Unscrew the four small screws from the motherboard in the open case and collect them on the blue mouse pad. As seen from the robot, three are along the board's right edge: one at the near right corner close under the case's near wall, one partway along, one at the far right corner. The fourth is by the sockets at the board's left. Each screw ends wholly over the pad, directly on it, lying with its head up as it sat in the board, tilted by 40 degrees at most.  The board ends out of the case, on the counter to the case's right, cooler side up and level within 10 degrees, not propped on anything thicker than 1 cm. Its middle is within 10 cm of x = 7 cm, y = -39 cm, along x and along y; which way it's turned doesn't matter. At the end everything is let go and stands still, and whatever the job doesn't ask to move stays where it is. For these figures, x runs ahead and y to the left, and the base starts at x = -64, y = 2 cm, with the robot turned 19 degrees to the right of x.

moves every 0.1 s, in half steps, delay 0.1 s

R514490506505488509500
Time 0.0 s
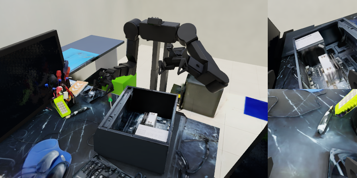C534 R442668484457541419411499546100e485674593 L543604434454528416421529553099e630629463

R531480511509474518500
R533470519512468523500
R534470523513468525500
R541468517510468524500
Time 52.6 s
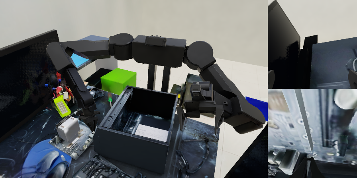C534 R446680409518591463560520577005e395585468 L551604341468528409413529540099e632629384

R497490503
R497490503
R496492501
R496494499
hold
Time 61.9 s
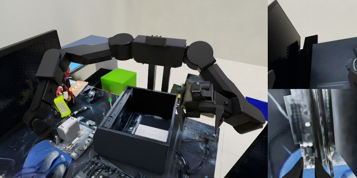C534 R394680398515597521579501439015e399587449 L551604341468528409413529540099e632629384

hold
hold
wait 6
R498506501
R496512501
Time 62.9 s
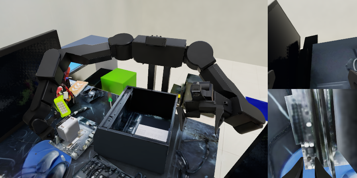C534 R394680398515597520579501439015e399588449 L551604341468528409413529540099e632629384

R497516503499502498500
R499514503
R496508501
R499506498
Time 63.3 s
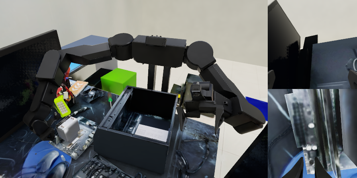C534 R393683399516597521579500438015e400589449 L551604341468528409413529540099e632629384

R501506497
R502506499
R502504499
R502506499e503496491
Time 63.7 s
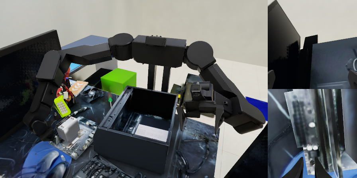C534 R393683398517597520578499438015e400589448 L551604341468528409413529540099e632629384

R502508499e504496488
R500500500500500500500
hold
hold
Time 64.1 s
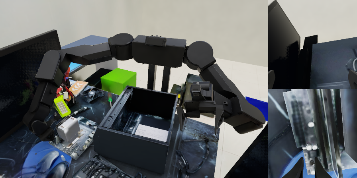C534 R393683398517597520578499437015e400588448 L551604341468528409413529540099e632629384

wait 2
R500502500
R500502500500498500495
R500502500500498500495
R498500501501500502493
R499502503501500502494
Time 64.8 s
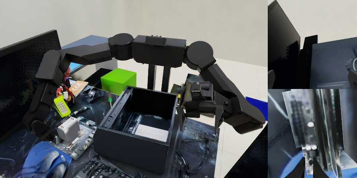C534 R393683398518597519578498438007e400588448 L551604341468528409413529540099e632629384

R501502502501500502494
hold
hold
hold
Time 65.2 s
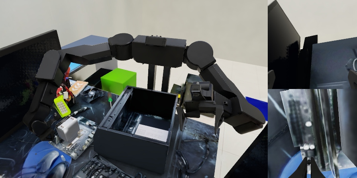C534 R393683398517597519578498438005e400588448 L551604341468528409413529540099e632629384

R499502503500498500504
hold
R497502503
R497502503
R499502503
R497502503
R497502503
R497502503
R496500506496488493500
R494498506493474485500
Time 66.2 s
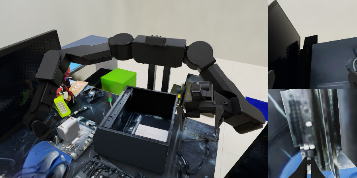C534 R393683397519596518581495441005e400589448 L551604341468528409413529540099e632629384

R489500512492472482500
R484502514494474481500
R480502517496474489500
R482504515497472497500
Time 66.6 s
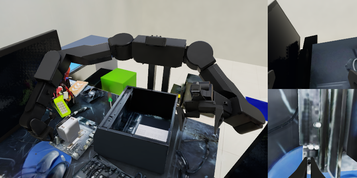C534 R394683397528594518591481462005e400589448 L551604341468528410413529540099e632629384

R483502512494468502500
R481502513495468504500
R483502512496468506500
R482502510496468506500
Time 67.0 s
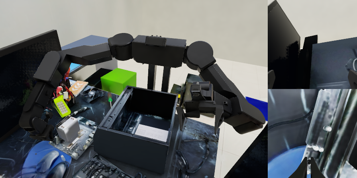C534 R393683397523595519597479488005e400590448 L551604341468528409413529540099e632629384

R484502509495468504500
R484502508492468502500
R485502507492466502500
R485502507494468502500
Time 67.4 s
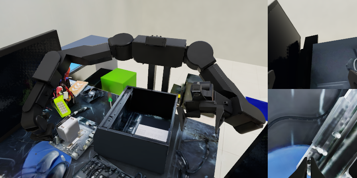C534 R393683397518597518596479516005e400590447 L551604341468528409413529539099e632629384

R485502507496468501500
R485502507496466501500
R485502505496466499500
R485502505497468499500
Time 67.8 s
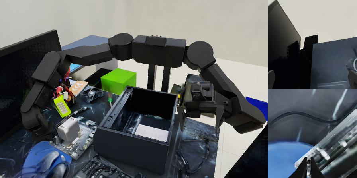C534 R393683397515597518587478545005e401590445 L551604341469528409413529539099e632629384

R482502504497468499500
R485502505497468497500
R485500505498484501500
R485498505
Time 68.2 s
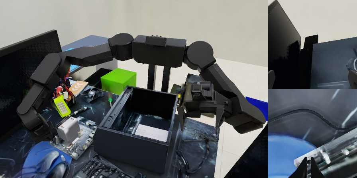C534 R392683397515597518576477561005e402590442 L551604341469528409413529539099e632629384

R483492506
R481486506
R480478504
R480472504
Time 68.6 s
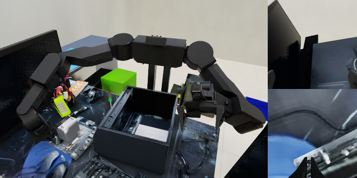C534 R392683398513597520576477561005e402590442 L551604341469528409413529539099e632629384

R482474502
R483476499
R484480501
R484480501
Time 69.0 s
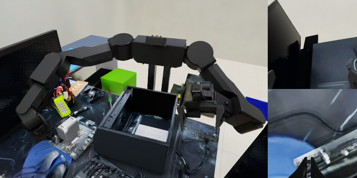C534 R392682398513597521576477561005e402589442 L551604341469528409413529539099e632629384

R484482501
R484482501
R484486501
R492492501
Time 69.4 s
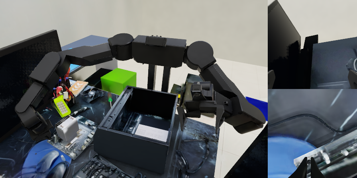C534 R390680398513597520577478560005e402589443 L551604341469528409413529539099e632629384

R496496499
R497496497
R497496499
hold
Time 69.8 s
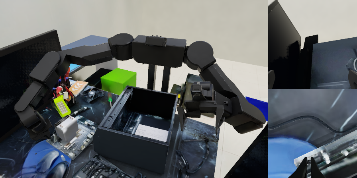C534 R390680398513597519577478560005e402588444 L551604341469528409413529539099e632629384

hold
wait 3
R503506497
R505512496
R509518495501500497500
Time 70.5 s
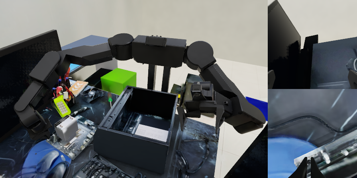C534 R390680398513597518577479560005e401588444 L551604341469528409413529539099e632629384

R510516497
R508520499
R513524496
R515522493
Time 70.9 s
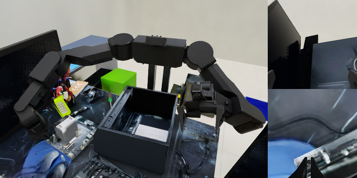C534 R389681398514597518578478559005e402589444 L551604341469528409413529539099e632629384

R515520495
R516516493
R515516495
R515516493
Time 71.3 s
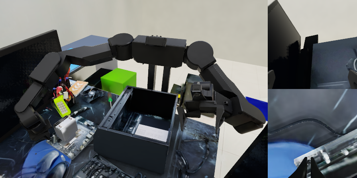C534 R389682399514597518578478559005e402590443 L551604341469528409413529539099e632629384

R515514493
R515514493
R515512493
R515512495
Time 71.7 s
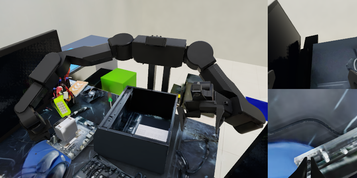C534 R389682398513597518578478559005e402590443 L551604341469528409413529539099e632629384

R514510498
R511508501
R511508501
R509506501
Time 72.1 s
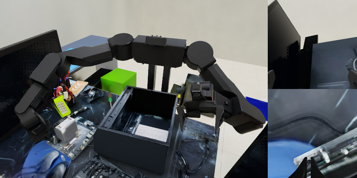C534 R389682398513597518578478559005e402590443 L551604341468528409413529540099e632629384

R507506502
R505506503
R505506503
R504506505
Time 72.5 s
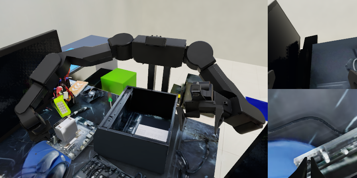C534 R389683398513597518578478559005e402590442 L551604341468528410413529540099e632629384

R504506505
R504506505
R504506505
R502504506499488498500
R501504504498476494500
R501504502498472494500
R499504503498472494500
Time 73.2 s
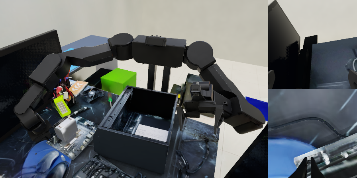C534 R389683398513597519568478570005e403591441 L551604341468528410413529540099e632629384

R499502503496476493500
R499502503496480495500
R499498503499490496500
R501494502e503486491
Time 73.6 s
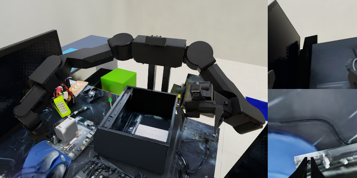C534 R389683398513597518555478580005e403591440 L551604341468528410413529540099e632629384

R497486503e503478491
R495480504
R497482503
R497486503
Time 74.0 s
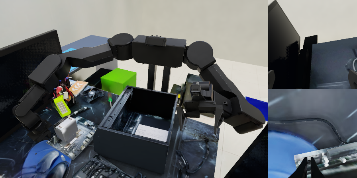C534 R389682398514597519555477580005e404590439 L551604341468528410413529540099e632629384

R497490503
R494490502
R495490504
R494490502
